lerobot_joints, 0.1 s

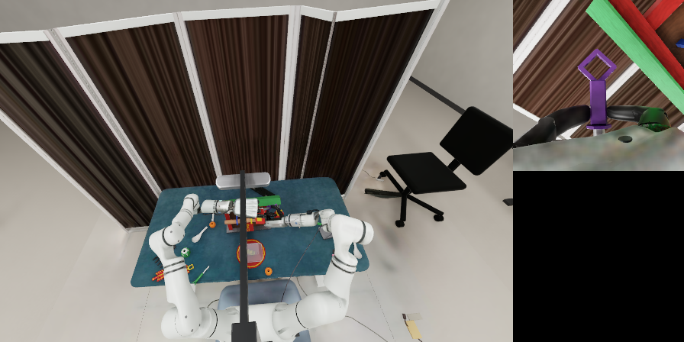R joints 96 -35 -28 -101 -118 52 -79, 451 -98 389, 99 14 -5, -14 72 -68, 15, tips 2 106 106, -9 119 135, -14 82 80, -29 82 69, -48 84 66. L joints -89 -63 5 -53 116 93 -33, 371 -36 445, -3 -47 -88, -30 -84 46, 42, tips -4 93 116, 13 128 139, 14 82 76, 29 81 63, 47 85 58. Camera -106 -20 1255, 69 -2 -73, -7 -100 -4
{"right_j1.pos": 95.8, "right_j2.pos": -35.3, "right_j3.pos": -28.0, "right_j4.pos": -100.6, "right_j5.pos": -117.6, "right_j6.pos": 51.8, "right_j7.pos": -79.2, "right_grip.pos": 16, "right_thumb_x.pos": 2.4, "right_thumb_y.pos": 105.6, "right_thumb_z.pos": 105.6, "right_index_x.pos": -9.2, "right_index_y.pos": 118.9, "right_index_z.pos": 135.0, "right_middle_x.pos": -13.6, "right_middle_y.pos": 82.2, "right_middle_z.pos": 79.8, "right_ring_x.pos": -29.1, "right_ring_y.pos": 81.9, "right_ring_z.pos": 68.7, "right_little_x.pos": -48.3, "right_little_y.pos": 84.2, "right_little_z.pos": 66.1, "left_j1.pos": -89.4, "left_j2.pos": -63.3, "left_j3.pos": 4.6, "left_j4.pos": -52.8, "left_j5.pos": 116.3, "left_j6.pos": 92.5, "left_j7.pos": -32.8, "left_grip.pos": 44, "left_thumb_x.pos": -3.6, "left_thumb_y.pos": 93.5, "left_thumb_z.pos": 115.7, "left_index_x.pos": 13.3, "left_index_y.pos": 128.5, "left_index_z.pos": 139.1, "left_middle_x.pos": 13.9, "left_middle_y.pos": 82.4, "left_middle_z.pos": 75.7, "left_ring_x.pos": 28.8, "left_ring_y.pos": 81.4, "left_ring_z.pos": 63.5, "left_little_x.pos": 46.8, "left_little_y.pos": 85.2, "left_little_z.pos": 58.1}

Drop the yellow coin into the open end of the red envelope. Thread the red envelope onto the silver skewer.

{"right_j1.pos": 95.8, "right_j2.pos": -35.3, "right_j3.pos": -28.0, "right_j4.pos": -100.6, "right_j5.pos": -117.6, "right_j6.pos": 51.8, "right_j7.pos": -79.2, "right_grip.pos": 0, "right_thumb_x.pos": 2.4, "right_thumb_y.pos": 105.5, "right_thumb_z.pos": 105.8, "right_index_x.pos": -9.2, "right_index_y.pos": 118.7, "right_index_z.pos": 134.9, "right_middle_x.pos": -13.6, "right_middle_y.pos": 82.2, "right_middle_z.pos": 79.8, "right_ring_x.pos": -29.1, "right_ring_y.pos": 81.9, "right_ring_z.pos": 68.7, "right_little_x.pos": -48.3, "right_little_y.pos": 84.2, "right_little_z.pos": 66.1, "left_j1.pos": -89.5, "left_j2.pos": -64.5, "left_j3.pos": 4.5, "left_j4.pos": -51.7, "left_j5.pos": 116.2, "left_j6.pos": 92.3, "left_j7.pos": -32.9, "left_grip.pos": 0, "left_thumb_x.pos": -3.5, "left_thumb_y.pos": 92.8, "left_thumb_z.pos": 116.5, "left_index_x.pos": 13.3, "left_index_y.pos": 128.4, "left_index_z.pos": 139.1, "left_middle_x.pos": 13.9, "left_middle_y.pos": 82.4, "left_middle_z.pos": 75.6, "left_ring_x.pos": 28.8, "left_ring_y.pos": 81.4, "left_ring_z.pos": 63.5, "left_little_x.pos": 46.8, "left_little_y.pos": 85.2, "left_little_z.pos": 58.1}
